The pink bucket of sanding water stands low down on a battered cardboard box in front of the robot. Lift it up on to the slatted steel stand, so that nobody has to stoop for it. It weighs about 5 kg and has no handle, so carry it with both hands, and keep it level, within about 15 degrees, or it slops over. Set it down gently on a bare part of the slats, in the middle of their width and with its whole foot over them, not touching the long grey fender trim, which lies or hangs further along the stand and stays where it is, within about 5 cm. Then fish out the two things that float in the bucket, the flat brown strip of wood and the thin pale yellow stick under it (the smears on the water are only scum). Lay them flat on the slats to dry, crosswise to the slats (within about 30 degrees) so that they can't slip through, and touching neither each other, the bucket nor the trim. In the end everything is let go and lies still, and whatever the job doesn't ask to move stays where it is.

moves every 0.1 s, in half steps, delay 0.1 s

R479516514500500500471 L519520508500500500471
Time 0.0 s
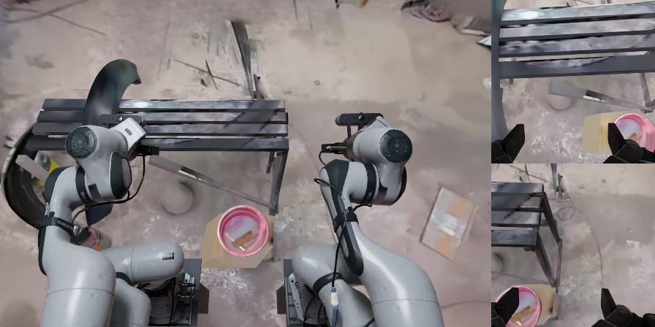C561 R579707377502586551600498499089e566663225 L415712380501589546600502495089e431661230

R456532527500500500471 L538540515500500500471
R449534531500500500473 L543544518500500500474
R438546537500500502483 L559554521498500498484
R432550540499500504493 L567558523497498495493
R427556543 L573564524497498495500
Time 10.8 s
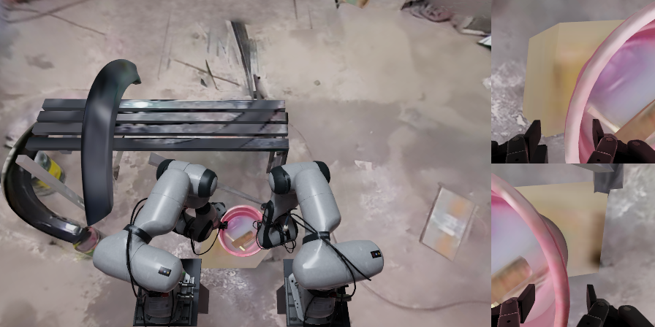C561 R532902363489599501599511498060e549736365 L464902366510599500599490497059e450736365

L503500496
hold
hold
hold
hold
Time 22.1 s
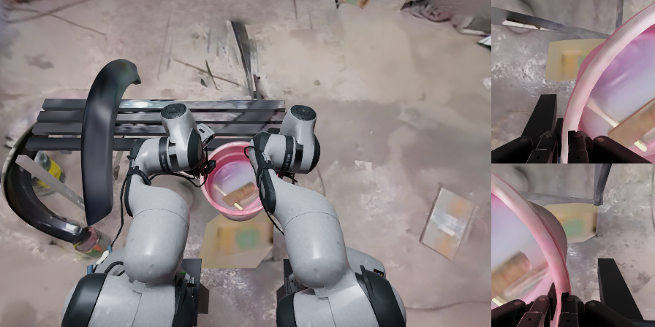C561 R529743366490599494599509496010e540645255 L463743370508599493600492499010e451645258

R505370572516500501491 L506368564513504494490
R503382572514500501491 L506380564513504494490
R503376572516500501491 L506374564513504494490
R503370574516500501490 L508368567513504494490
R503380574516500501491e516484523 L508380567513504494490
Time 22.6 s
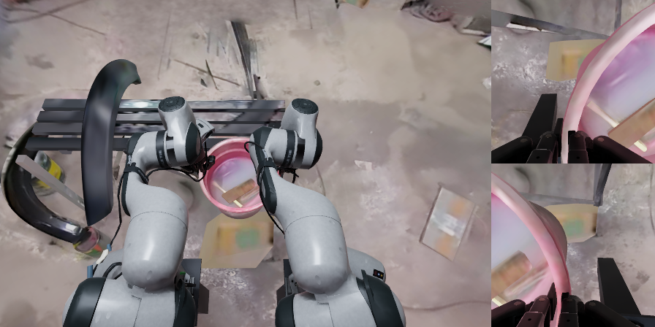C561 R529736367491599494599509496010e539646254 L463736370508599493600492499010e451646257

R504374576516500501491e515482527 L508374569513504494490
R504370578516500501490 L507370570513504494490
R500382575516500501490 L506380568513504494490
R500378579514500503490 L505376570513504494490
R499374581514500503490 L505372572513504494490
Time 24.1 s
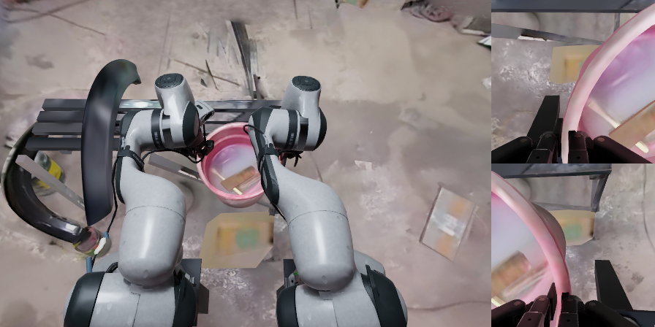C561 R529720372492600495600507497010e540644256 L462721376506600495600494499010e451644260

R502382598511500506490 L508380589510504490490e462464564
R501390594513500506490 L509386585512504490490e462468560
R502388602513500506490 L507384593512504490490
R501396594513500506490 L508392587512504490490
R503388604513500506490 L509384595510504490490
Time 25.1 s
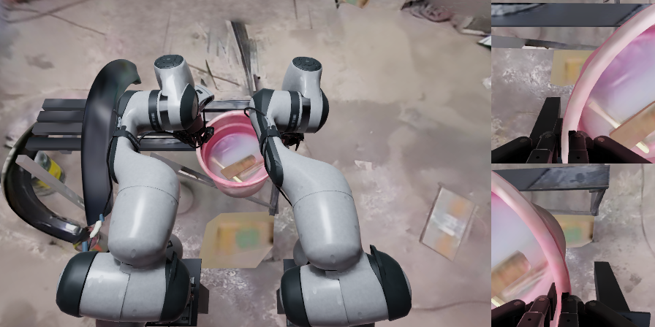C561 R529713380493600495600507497010e542641264 L463713384506600494600494499011e448641268

R500396620513500506490 L506392611512504490490
R502402610513500506490 L505398603510504490490
R504400623513500506490 L507396615510504490490
R504404613513500506490 L507402605510504490490
R503404627513500506490 L507402619512504488490
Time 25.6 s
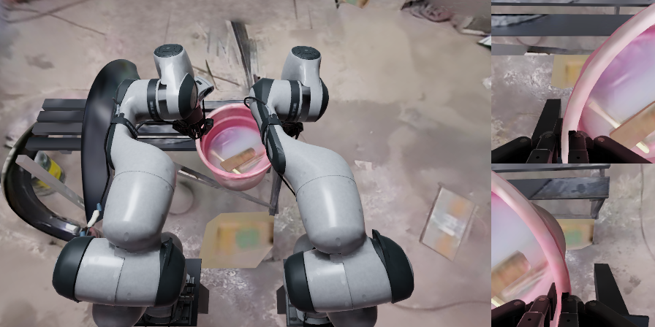C561 R528710386493600495600507497010e544639271 L462710389505600494600494499011e446638274

R503408616513500506490 L506406609512504488490
R502408631513502506490 L506406623512504488490
R503412618513502506490 L506408611512504488490
R503414637515502507490 L505412629512504488490
R503416625515502507490 L507414617514504488490
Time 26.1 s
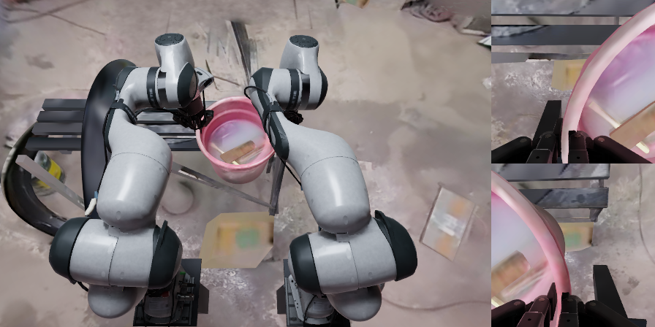C561 R528708394494600494600506497011e547636279 L462709397505600493600495499011e443636283

R504418641515502509490 L506416633514504488490
R505418629517502509490 L506416621514504488490
R505420617517502509490 L506416609515504486490
R504422631517502509490 L506420623515504486490
R504422623519502510490 L506420613515502486490
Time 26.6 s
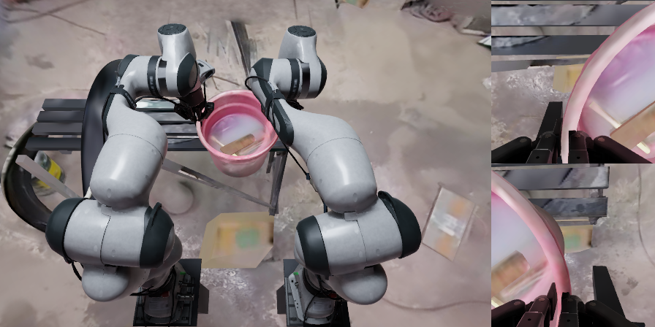C561 R528708401494600492600506497011e551635288 L462708404504600492600495499011e440635291

R502424643519502510490 L504422633517502487490
R504424631519502510490 L504424623517502487490
R504424621519502510490 L504424613517502485490
R504426635518502511490 L503426627515502484490
R504426623518502511490 L503424614515502484490
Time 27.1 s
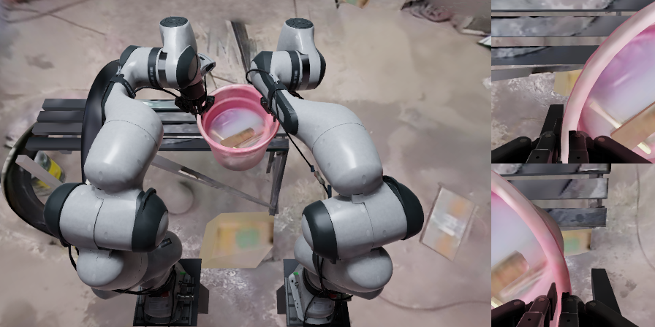C561 R528708408495600492600505497011e554635296 L462708411504600493600496498011e436635299

R504428643518502511490 L504426635515502484490
R504430631518502511490 L504426623515502484490
R503432647518502511490 L503430637515502484490
R504432631518502511490 L502430622515502484490
R504434645516502513490 L501432636513502484490
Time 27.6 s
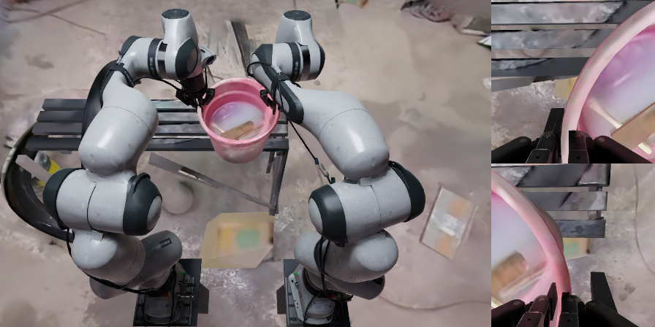C561 R528708415495600493600504497011e558636303 L462708419503600493600496498011e432636306

R505434629516502513490 L502432620513502484490
R504436641516502513490 L502434633513502484490
R505440651514502513490 L500438642511500484490
R504440635514502513490 L501438626509500483490
R504446645514504513490 L501444638509500483490
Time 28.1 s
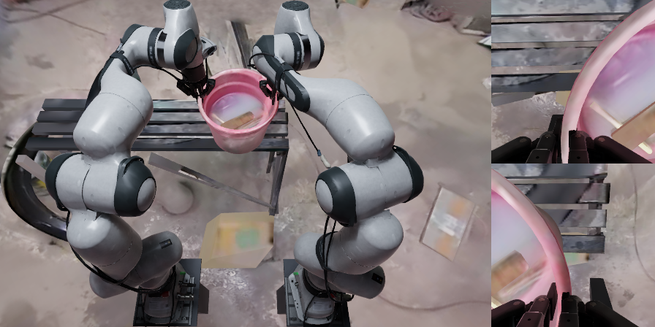C561 R528708427496600495600504498011e564639316 L462708430503600495600497497011e427639318

R506452654512504512490 L499452646509500483490
R506450635512504512490 L501452628507500483490
R507466638512504514490 L500468630507500483490
R507482638512504514490 L500484630507500483490
R509500630510504514490 L500502620507498483490
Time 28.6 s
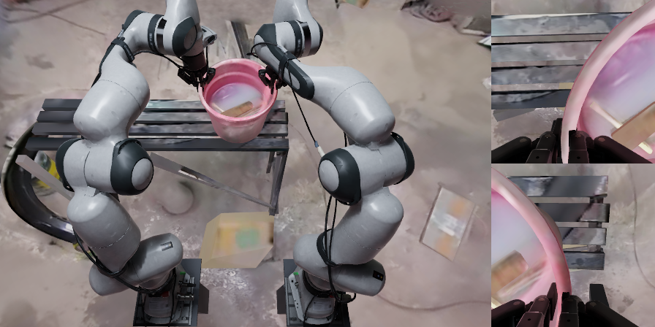C561 R528708439496600495600504499011e567645329 L462708443503600496600497497011e423645332

R508514621510506512490 L500516612507498483490
R509520605510506512490e503552570 L500522598507498483490
R509520593512506510490 L499524585509498483490
R509512583514506511490 L500516577511498486490
R508506577516506511490 L497510571513498486490
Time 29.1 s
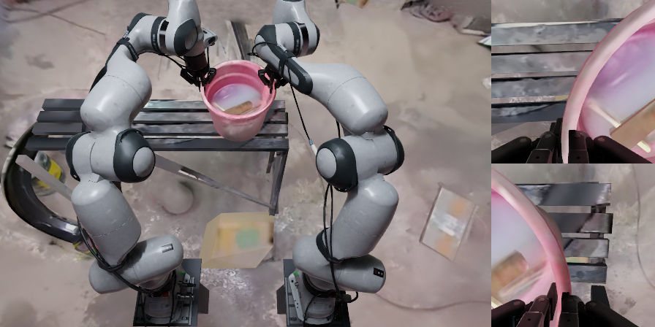C561 R528717447495600493600505498011e568651338 L462717450505600494600495497011e422651340

R507504572517504509490 L496506564512498488490
R508506567517504509490 L495506558512498488490
R506508564515504509490 L496508556512498490490
R509510563515504509490 L496510554512498490490
R509498563515504509490 L496500554510498490490
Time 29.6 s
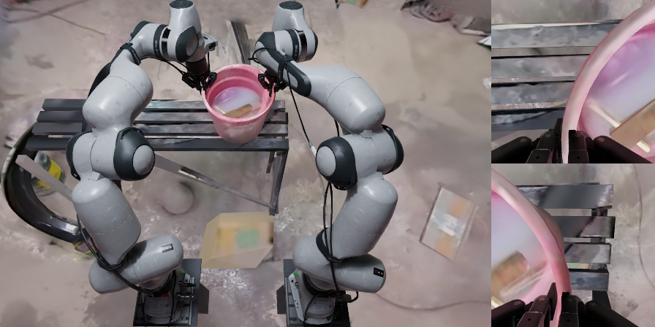C561 R528723448494600493600506498011e568652339 L462723452505600494600494497011e421652342

R510500559515504509490 L496500552510498490490e499514516
R510508559515504509490 L496508552510500488490e499514518
R510514559515504509490 L496514552510500488490
R510520559515504509490 L496520552510500488490
R510526559515504509490 L496526552508500487490
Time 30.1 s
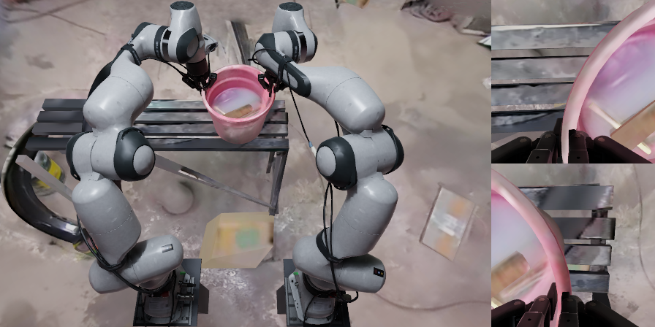C561 R528724449494600494600506498011e569652339 L462724452505600495600495497011e421652341

R510532559513504508490 L496532552508500487490
R510536559513504508490 L496538552508500487490
R510536559512504510490 L496538552508500487490
R510536559510504510490 L496538552506500487490
R510536559510504510490 L496538552506500487490
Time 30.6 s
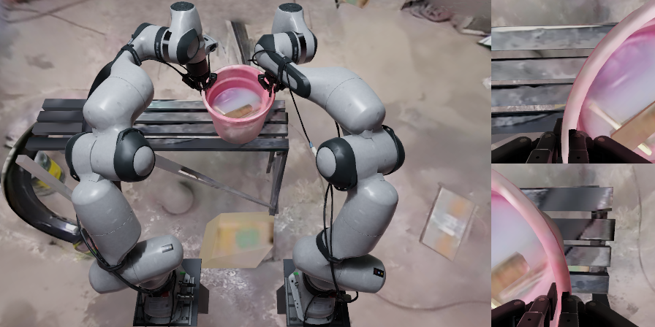C561 R528724449494600495600506498011e568651338 L462724452504600496600495497011e422651340

R510536559510504510490 L496538552506500487490
R500500500500500500490 L500500500500500500490
hold
hold
R501500506
R502502513 L501500508
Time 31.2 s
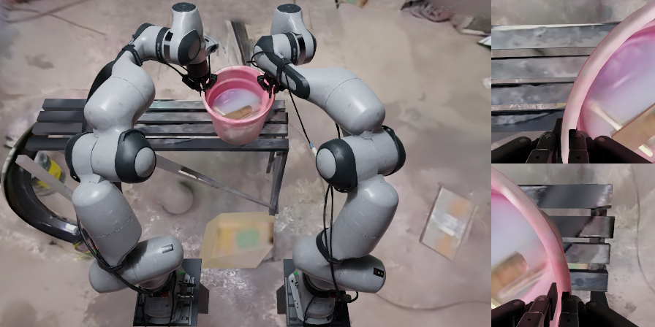C561 R528724447496600495600504498011e568651337 L462724451503600496600497497011e422650339

R501502516 L502500511
R501500516 L502500511
R501500516 L502500511
R501500516 L502500511
R501500516 L502500511
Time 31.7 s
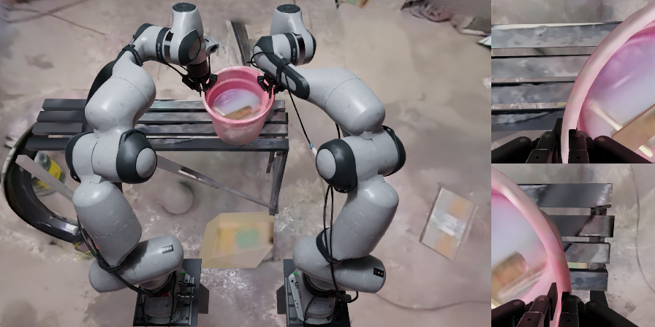C561 R528724447496600495600504499011e568650337 L461724451503600496600497497011e423650339

R501500516 L502500511
R501500516 L502500511
R501500516 L502500511
R501500514 L502500511
R502500513 L502500509
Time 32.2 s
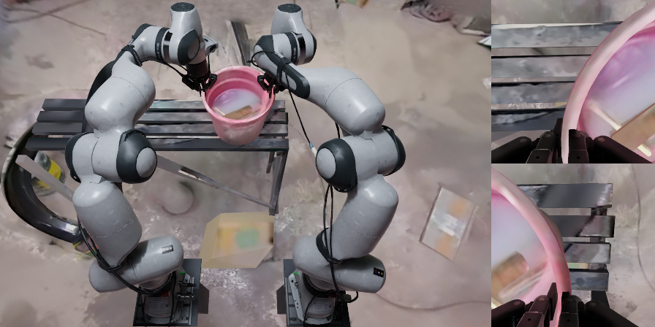C561 R528724447495600495600505498011e568651337 L462724451504600496600496498011e423650339

R502500513 L501500506
R500500510 L501500506
R501500508
R501502506
R501502504
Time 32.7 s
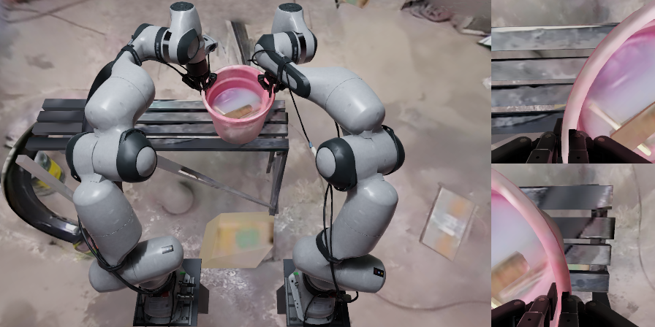C561 R528724448494600495600506498011e568651338 L462724452505600496600495497011e423651340

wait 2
R500490510 L499490504
R501480516 L500480510
R500480520 L499480516
R500482524 L499480518
R500482524 L498480520
R500482524 L498480520
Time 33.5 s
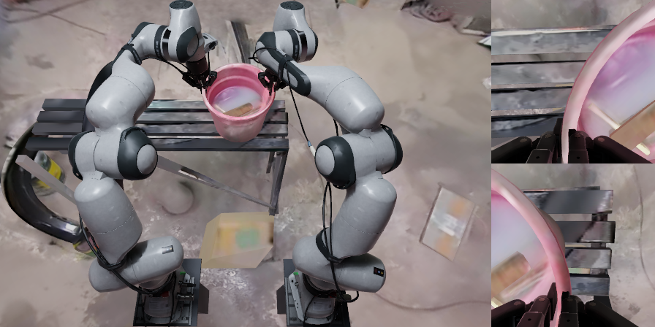C561 R528724451493600495600507497010e568653340 L462724455506600496600494497011e422653342

R499482518 L497480514
R498482512 L499480508
R498496502 L496494497
R499510494 L498508491
R498522487 L497520485
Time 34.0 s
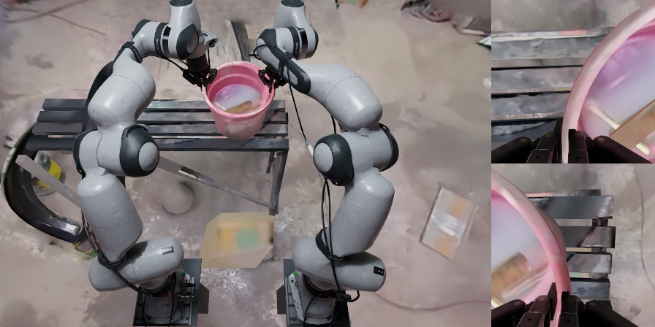C561 R528724454493600495600507497010e568655343 L462724458507600496600493497010e423655345

R499530486 L497528481
R497536481 L496534477
R497538481 L496536477
R498544479 L496542475
R498550475 L497548473
R499554473 L498552469
R497560471 L496558467
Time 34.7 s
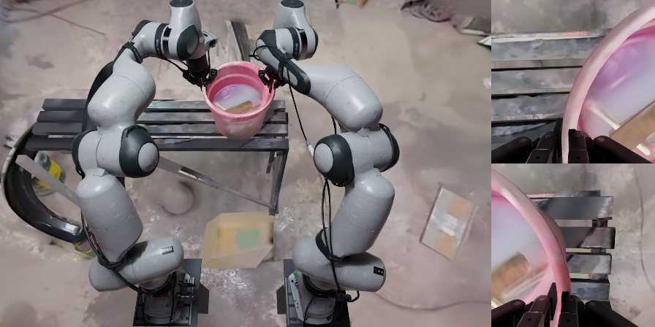C561 R528724454493600496600507498010e568655342 L462724458506600497600494497011e423654344

R498564469 L496562465
R498564469 L496562465
R498564469 L496562465493498503490
R498564469 L496562465493498503490
R498564469494500499490 L496562465493498503490
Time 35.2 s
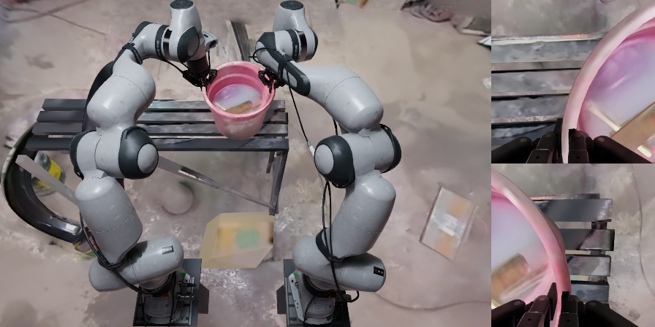C561 R528724454493600498600507498010e568653341 L462724458506600499600494496011e423653343

R498564469492500499490 L496562465493498503490
R498564469492500499490 L496562465493498503490
R498562469492500499490 L496562465491500502490
R498562469492500499490 L496562465489500502490
R498562469490500498490 L496562465489500502490
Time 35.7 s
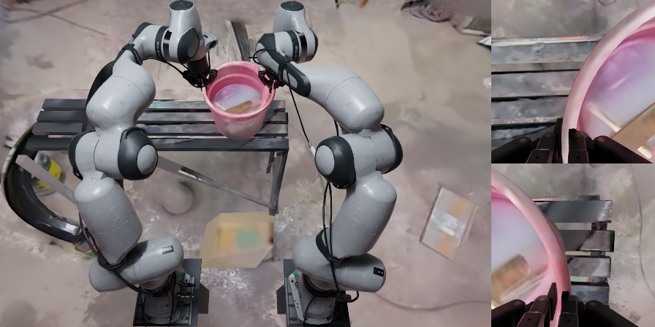C561 R528724454493600499600507498010e568653340 L462724458506600501600494496011e423652342

R498564469490500498490 L496562465489500504490
R498564469490500498490 L496562465489500504490
R498564469490500498490 L496562465489500504490
R498564469490500498540 L496562465489500504540
R498564469490500498540 L496562465489500504540
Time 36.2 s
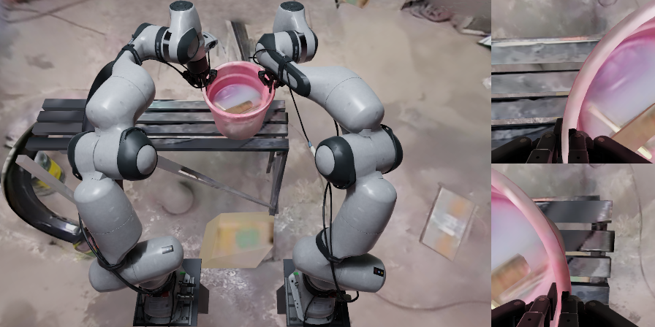C561 R528724454493600500600507498011e568653340 L462724458506600501600494497011e422652342

R498564467490500498540 L496562465489500504540
R499562463488498498535 L497552471491500502540
R496552465488498498526 L500536480494498501531
R495536471492498499517 L500518488496498501522
R493520480494500499508 L501504494498498500514
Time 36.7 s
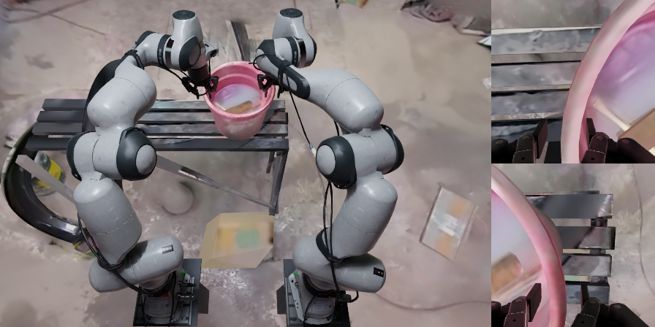C561 R529730452494600497600506498052e569653340 L462732454504600497600495496050e422652342

R496506489 L502496500500498500505
R499498496 L502494500
R500494500 L502494500
R502494500 L502496500
R502496500
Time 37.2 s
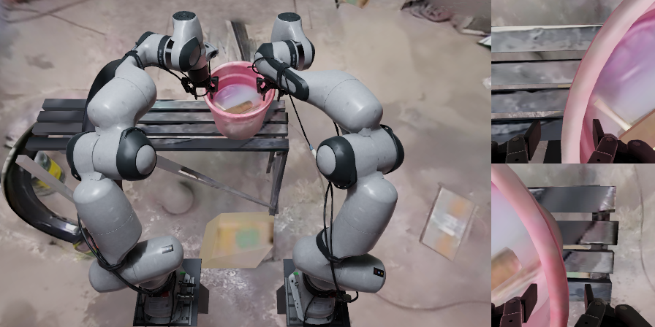C561 R528732450494600495600506498056e569653340 L461732453504600496600496497060e422652341

R500496500
R500496500
R500496500
R502468500 L502480500
R504440503 L500460502
R508400501 L500428502
R510370500 L498404500
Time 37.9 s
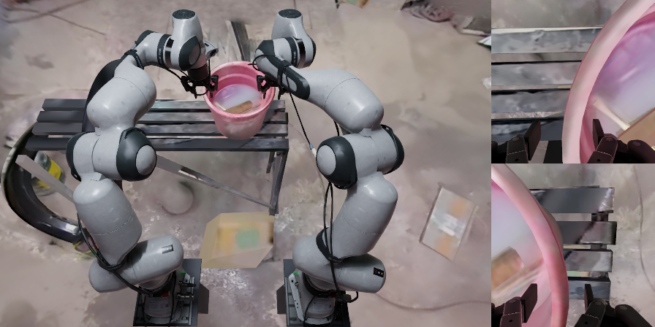C561 R528730450494600495600506497056e569653339 L461731454504600497600496497060e422652341

R526372468 L509390496498506500500
R540386438 L521386494496512499500
R548424417 L540414491496528499500
R554456406 L553444489496544499500
R554486404 L556478492496554499500
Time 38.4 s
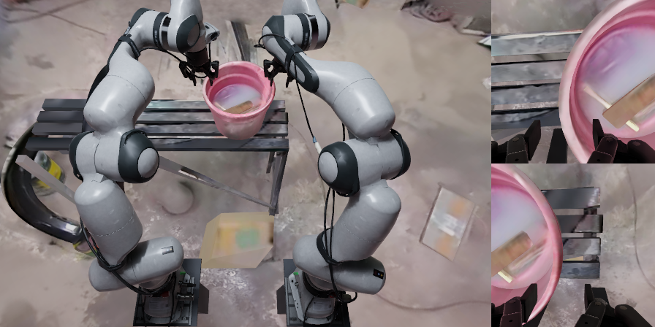C561 R533707445494600496600506496056e568648333 L463712453503600498600497494060e424651340

R550500405 L552500493496558501500
R545504411 L547512499496558501500
R544504417 L544516502498560502500
R543502421504496499500 L542516502498560502500
R546500425506496499500 L542512502497560504500
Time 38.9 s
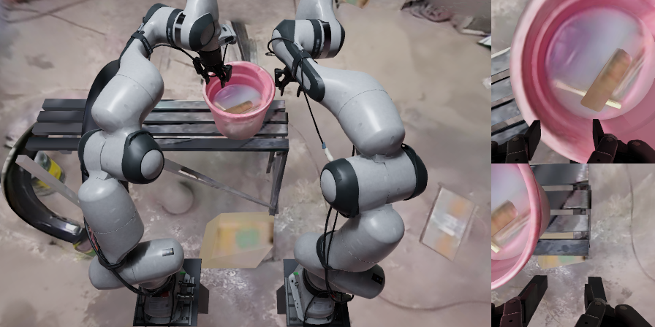C561 R542703429494600493600506496056e566639317 L476709449503600497591496459060e428652341

R546498425506496499500 L543510500499560504500
R546496427506496499500 L545510500499560504500
R546494427506496499500 L545510498500558502500
R543494431506496501500 L543510500500554502500
R533496443506496501500 L530508503498544502500
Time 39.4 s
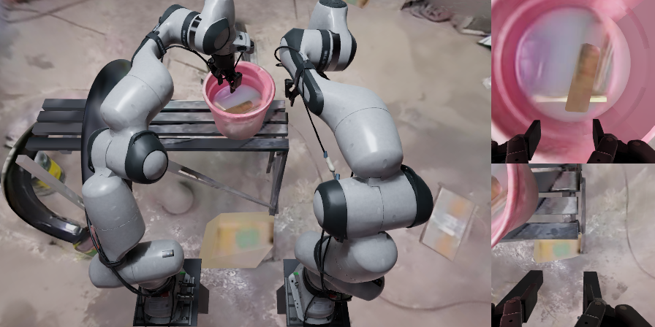C561 R549701416495600493600505496056e560635302 L487710446501600497572498430060e431653343

R528498448506496501500 L525508507498532502500
R522500455506496503500 L519508508498524502500e519520520
R519500461504496503500 L517508509498518502500e519518518
R518500469504496503500 L513506508498516502500
R515500474504496503500 L511506508498514502500
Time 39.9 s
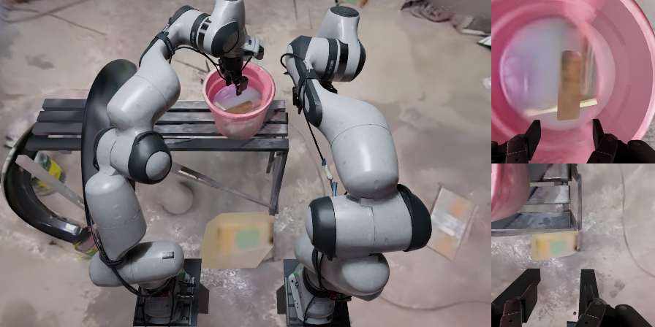C561 R554700408495600494600504496056e556635293 L493711445500600498560498420060e433654344

R510500477504494503500 L509506508498512502500
R510498477504494503500 L506506509498510502500
R510498479503494505500e497500473 L506506509498510502500
R508498479503496505500e499500473 L506506509498510502500
R503498484503496505500 L502506511498508502500
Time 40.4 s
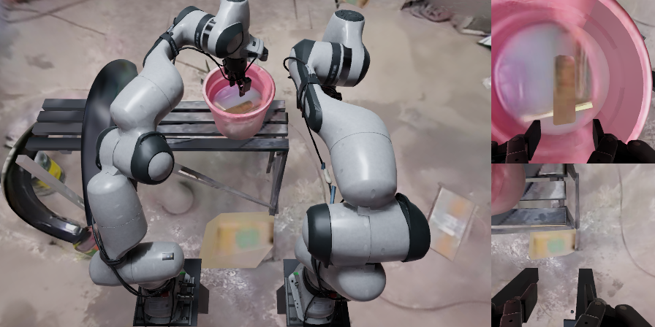C561 R557700404496600495600504496056e554635289 L496711444500600498557498418060e434654344

R498500489501494504500 L498506512498508502500
R495500493501494504500 L494506513498506502500
R493502495501494504500 L493506515498506502500
R495502495501494504500 L494506513498506502500
R495502495501494504500 L494506513498506502500
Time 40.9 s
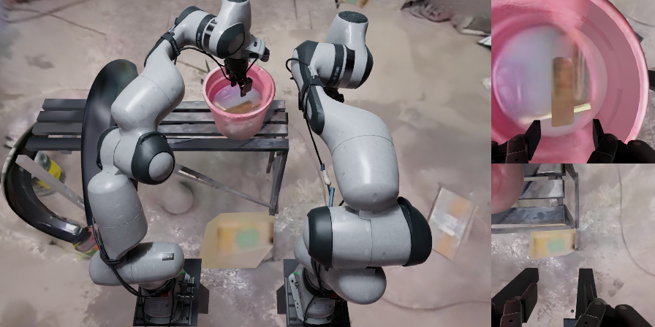C561 R558699403496600495600504496056e554635288 L497711444500600498556498417060e435655344

R494500497502494502500 L494506511
L494504509
L497502506
hold
hold
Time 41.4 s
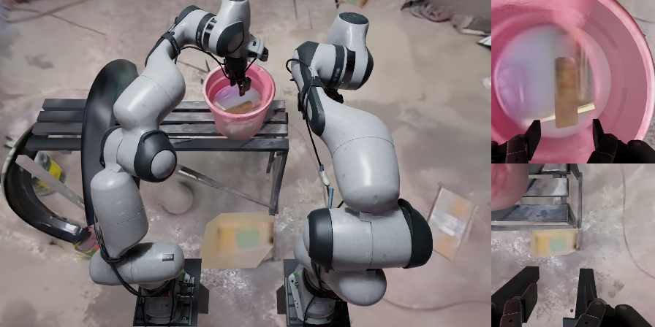C561 R557699402494600495600506498056e554635287 L496712446499600497554497416060e435657346

L498496498
R501502504
R501500504
R501500504
R501500504
R501500504
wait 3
L500530500502500500510
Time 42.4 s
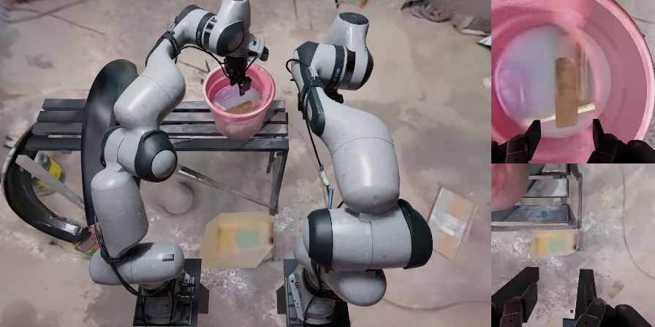C561 R557699402494600495600506498056e554635287 L496712446499600497554498416060e435657346

L502560502502500500510
L501556504502500500507
L501572506504498501500
L502580511508496499500
L504578511508496499500
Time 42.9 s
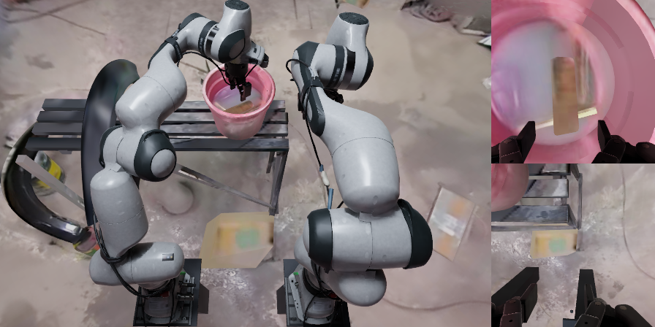C561 R557699402494600496600506498056e554635287 L496719446498600496553497415070e435657346

L503582505506496499500
L502578502506494499500
L504570503506494499500
L504560503504494499500
L504550503505494497500
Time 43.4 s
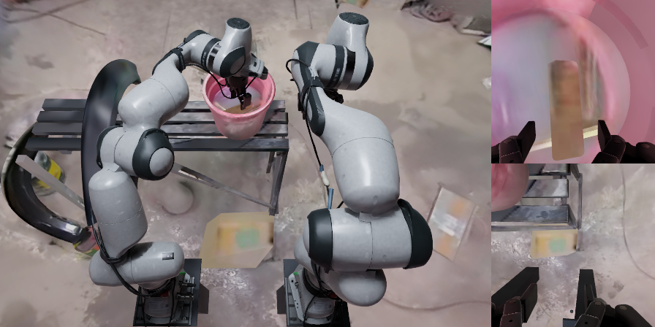C561 R557699402494600495600506498056e554635287 L496734447498600498552500415070e433657347

L505542505505494497500
L505536505505494497500
L507532505505494497500
L509530506505494497500
L509528506503494496500
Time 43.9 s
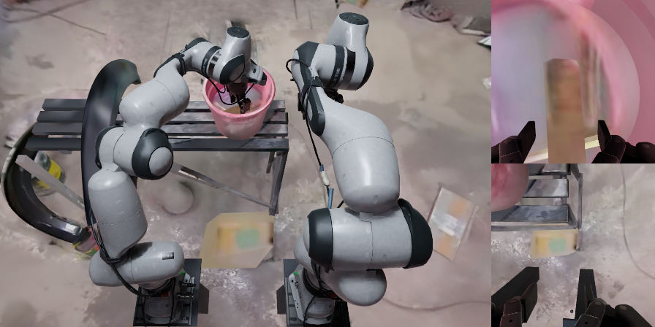C561 R557700402494600495600506498056e554635287 L495740446497600499552500415070e432657347

L509530506503494496500
L509528506503494496500
L509524506503494496500
L511518506503494496500
L511512508505494497500
